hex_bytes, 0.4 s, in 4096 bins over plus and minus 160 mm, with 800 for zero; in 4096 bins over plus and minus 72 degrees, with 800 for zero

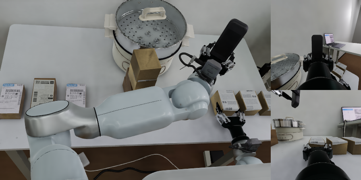R 523 873 546, -11 8 99, 99 0 11, 71. L 394 600 584, 55 17 82, 83 0 -56, 62. Camera 915, 13 83 54, 99 -16 0

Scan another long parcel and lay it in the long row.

79B7FF7CA8008008002DB800800800800800800BEB
